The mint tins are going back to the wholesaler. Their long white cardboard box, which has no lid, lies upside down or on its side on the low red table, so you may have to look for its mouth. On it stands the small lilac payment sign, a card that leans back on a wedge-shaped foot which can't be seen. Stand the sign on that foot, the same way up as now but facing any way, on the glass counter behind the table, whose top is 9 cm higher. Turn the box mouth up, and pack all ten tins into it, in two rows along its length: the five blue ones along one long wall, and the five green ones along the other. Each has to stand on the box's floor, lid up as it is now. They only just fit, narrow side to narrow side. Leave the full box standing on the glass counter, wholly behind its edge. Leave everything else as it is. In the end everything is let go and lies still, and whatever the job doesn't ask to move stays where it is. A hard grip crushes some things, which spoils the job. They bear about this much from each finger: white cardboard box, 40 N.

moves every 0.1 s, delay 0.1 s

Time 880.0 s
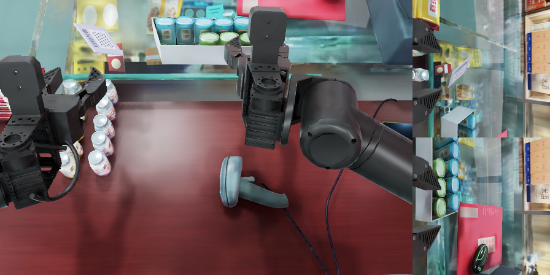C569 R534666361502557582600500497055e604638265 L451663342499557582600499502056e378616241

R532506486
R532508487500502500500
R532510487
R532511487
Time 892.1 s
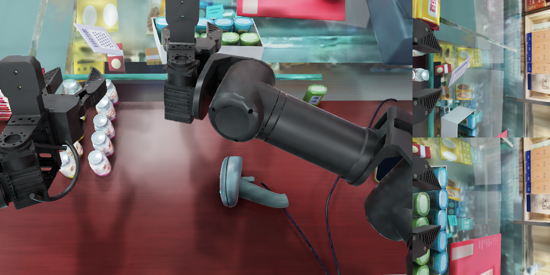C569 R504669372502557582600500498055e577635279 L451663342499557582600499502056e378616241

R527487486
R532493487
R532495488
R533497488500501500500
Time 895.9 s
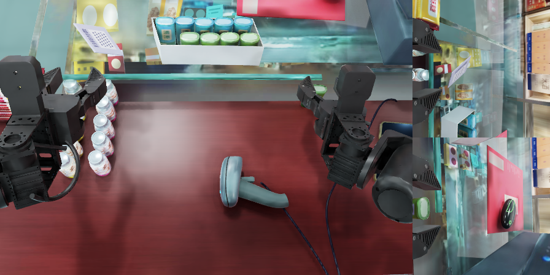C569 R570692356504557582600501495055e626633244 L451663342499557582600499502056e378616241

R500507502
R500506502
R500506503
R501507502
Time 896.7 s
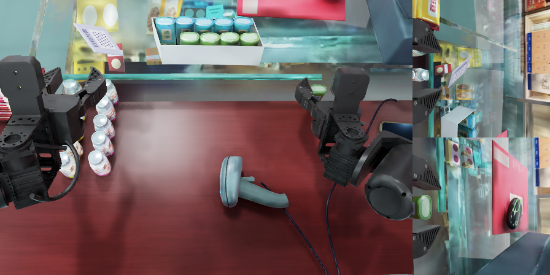C569 R571697358504557582600501495050e624635245 L451663342499557582600499502056e378616241

R500500500500500500481
R500500500500500500491
R500499501500500500491
R500499501500500500491
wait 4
R498488498
R495476496
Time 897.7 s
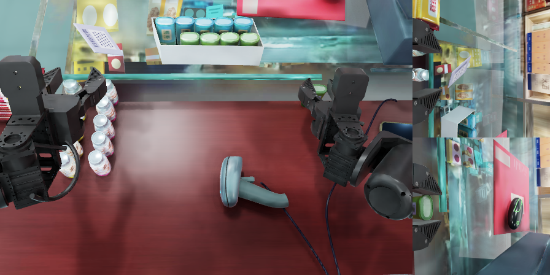C569 R571697357504558581600500495039e624634246 L451663342499557582600499502056e378616241

R488460497
R482451497
R472450498
R466452500
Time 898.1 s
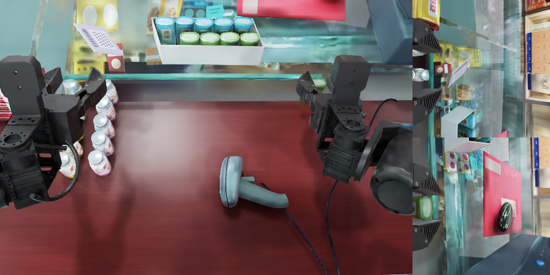C569 R565681355505558581600500494039e624632248 L451663342499557582600499502056e378616241

R464461501
R466468503
R469475503e482509518
R468477503e480509518
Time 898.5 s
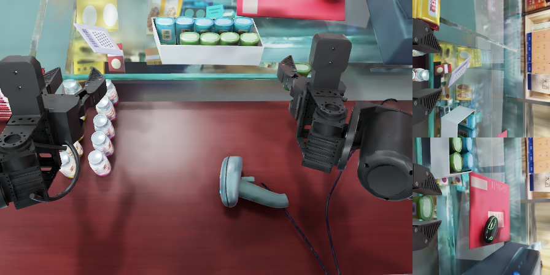C569 R551669355504558582600500495039e618632256 L451663342499557582600499502056e378616241

R469479504501499501490
R468482504
R468482506
R467484506
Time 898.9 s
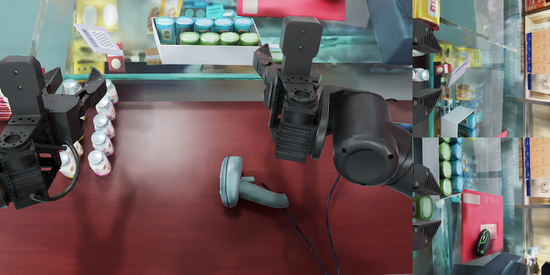C569 R539662357504557582600500495039e609634264 L451663342499557582600499502056e378616241

R467486506500498500490
R467486507
R468487509
R467489509
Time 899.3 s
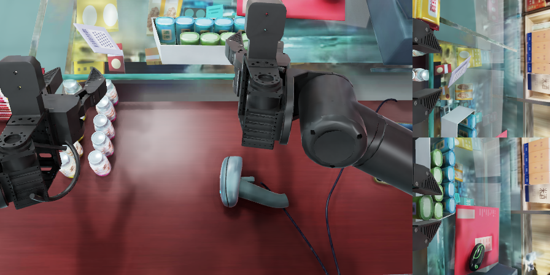C569 R526657360503557582600500497039e598634271 L451663342499557582600499502056e378616241

R467491509
R467491510
R468492512
R468492513501499500490
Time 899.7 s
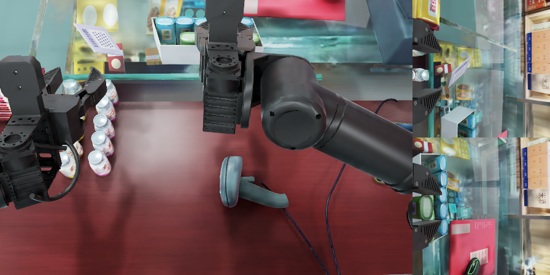C569 R513654364502558582600501497039e586633277 L451663342499557582600499502056e378616241

R469494514
R469496515
R472498515
R477498514
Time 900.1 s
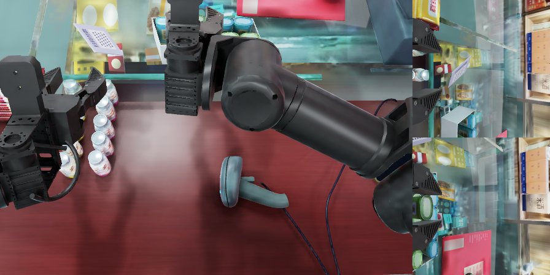C569 R500653370501557582600501498039e575630281 L451663342499557582600499502056e378616241

R483498512
R491498507e493489504
R493499506e495489504
R494499508
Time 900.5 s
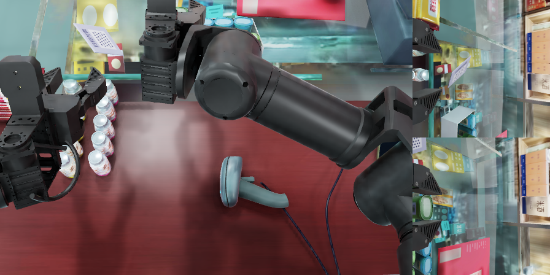C569 R495653373501557582600501498039e568627283 L451663342499557582600499502056e378616241

R493500508
R493500506
R494499505
R494499505e496490503
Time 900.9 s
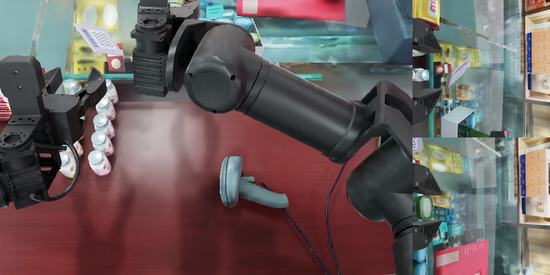C569 R493654376501557582600500498039e565625284 L451663342499557582600499502056e378616241

R494499505e496489503
R496498506
R497498503
hold
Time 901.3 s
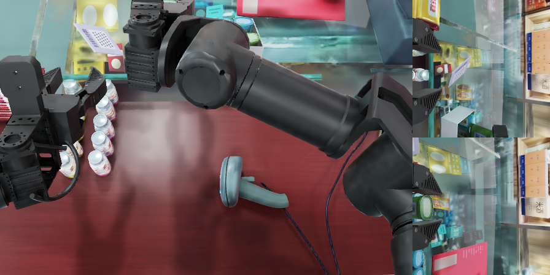C569 R491653377501557582600500498039e563623285 L451663342499557582600499502056e378616241

hold
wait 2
R500502500
R500506500
R500508499
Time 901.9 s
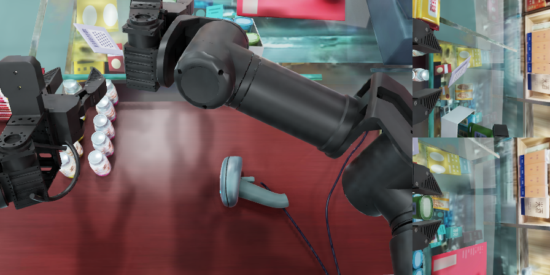C569 R490653378502557582600501498039e563623285 L451663342499557582600499502056e378616241

R500510499
R500509499
R500508499e503498501
R500509499e503497501
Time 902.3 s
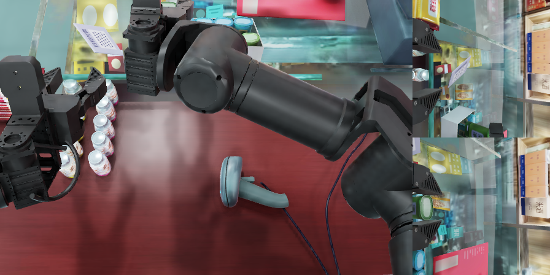C569 R490657377501557582600501498039e563624284 L451663342499557582600499502056e378616241

R502507501
R502507501
R501508500
R501510500
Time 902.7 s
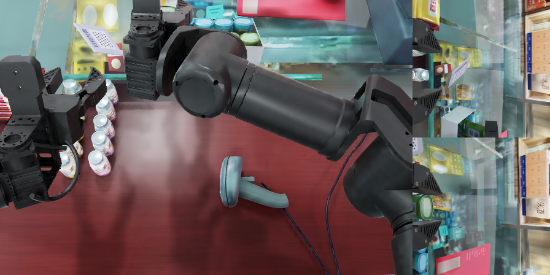C569 R490659377501557582600501498039e563623284 L451663342499557582600499502056e378616241

R501510500
R501508500
R501509499
R501509499
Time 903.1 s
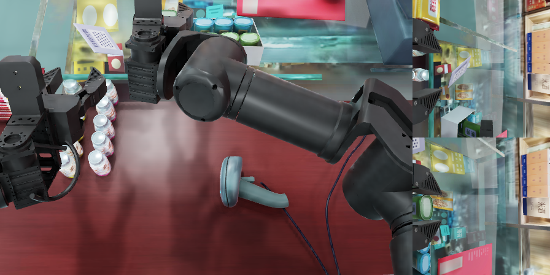C569 R490662377502557582600501498039e563624284 L451663342499557582600499502056e378616241

R500510499e502499500
R500510500e502498501
R502508501
R502507500
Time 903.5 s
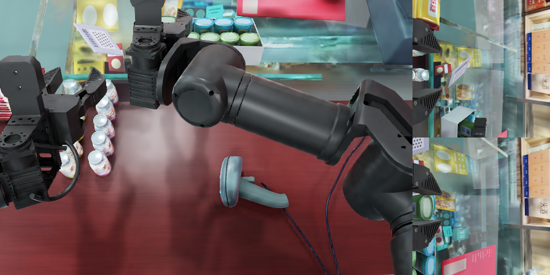C569 R490666377501557582600500498039e563625284 L451663342499557582600499502056e378616241

R502506500
R502508499
R502509498
R501510497
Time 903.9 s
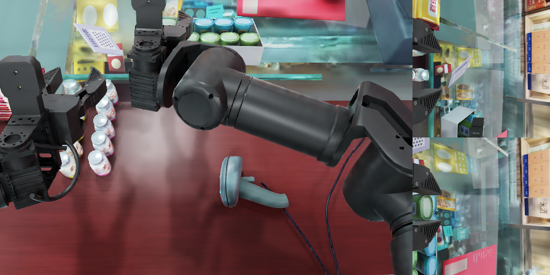C569 R490667377502557582600500498039e563626284 L451663342499557582600499502056e378616241

R500507497
R500506497
R501507497
R501509496
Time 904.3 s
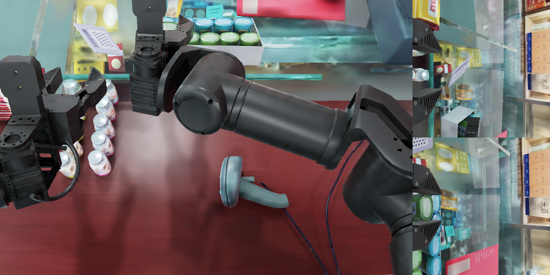C569 R490670376502557582600501498039e564627283 L451663342499557582600499502056e378616241

R501507497
R500504498
R501502499
R501502499
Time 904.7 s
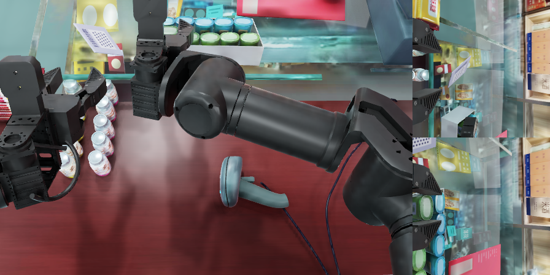C569 R491671375502557582600500498039e564628283 L451663342499557582600499502056e378616241

R501502500
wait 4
R500500500500500500517
R500500500500500500517
R500500500500500500514
R500500500500500500506
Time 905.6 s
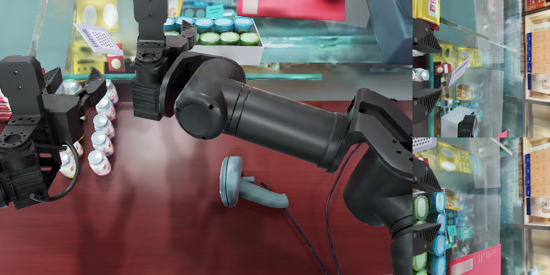C569 R491671375502557582600500498054e564628283 L451663342499557582600499502056e378616241

hold
hold
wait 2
R503491494
R506481489
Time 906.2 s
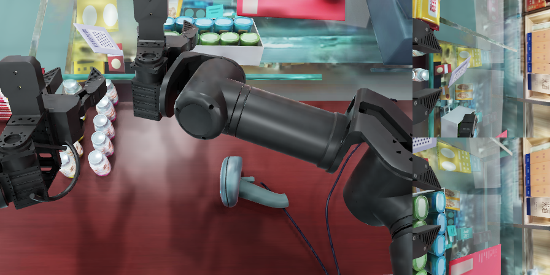C569 R491671374502557582600500498055e566628283 L451663342499557582600499502056e378616241

R510476485
R515475482
R520481480500499501500
R521485480
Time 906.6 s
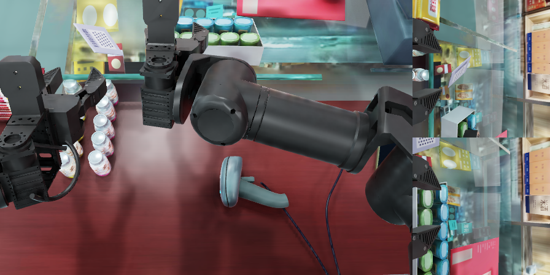C569 R497663367501557582600500498055e574626283 L451663342499557582600499502056e378616241

R523489480
R523493478500499500500
R524496478
R525498479
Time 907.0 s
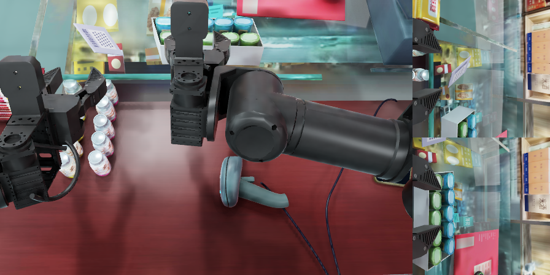C569 R507660358501557582600500499055e587626280 L451663342499557582600499502056e378616241

R525500479
R526501479e530495488
R524501480500499500500e528494488
R520501484
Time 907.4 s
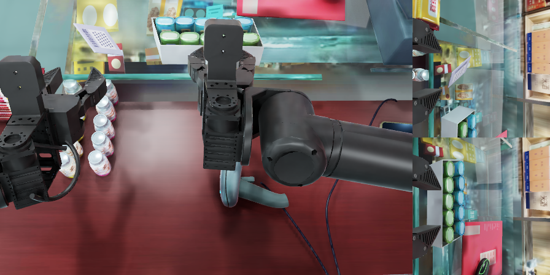C569 R517660350500557582600500499055e597626275 L451663342499557582600499502056e378616241

R515501487
R508502492
R507503493
R508502493
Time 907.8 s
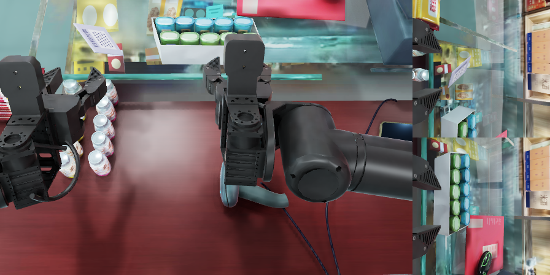C569 R522660347500557582600501500055e603625272 L451663342499557582600499502056e378616241

R509503493
R506502494
R505503495e507493498
R505502495e507492498
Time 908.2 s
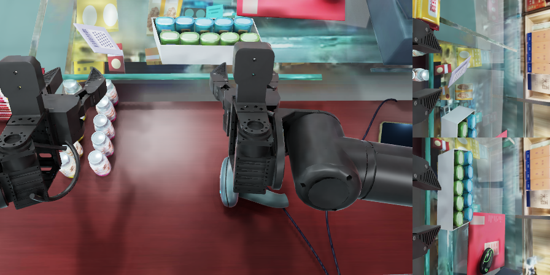C569 R525662344500557582600501499055e606625270 L451663342499557582600499502056e378616241

R506500496
R505500496
R502500498
hold
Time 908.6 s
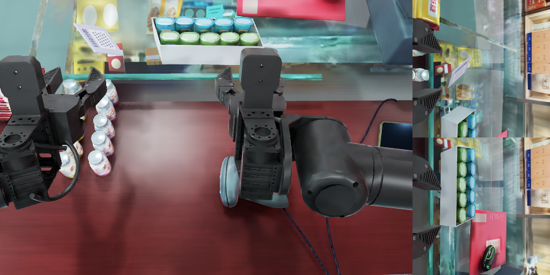C569 R527662343500557582600500499055e608624269 L451663342499557582600499502056e378616241

hold
hold
hold
hold
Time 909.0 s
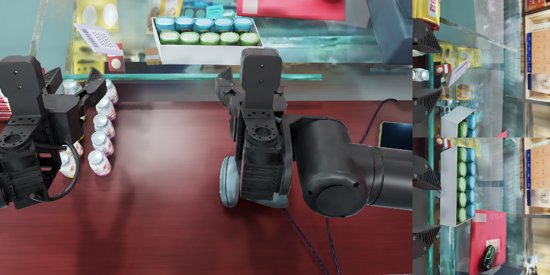C569 R527662343500557582600500499055e608623269 L451663342499557582600499502056e378616241

hold
hold
hold
hold
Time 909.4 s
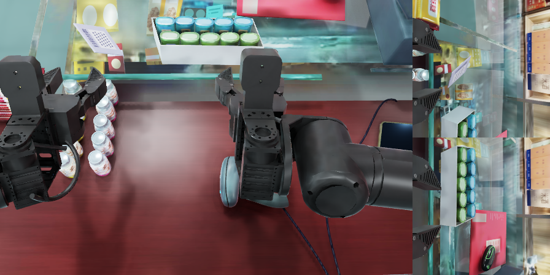C569 R527662343500557582600500499055e608623269 L451663342499557582600499502056e378616241

hold
hold
hold
hold
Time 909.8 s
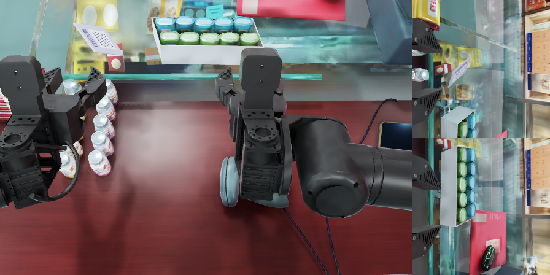C569 R527662343500557582600500499055e608623269 L451663342499557582600499502056e378616241

done
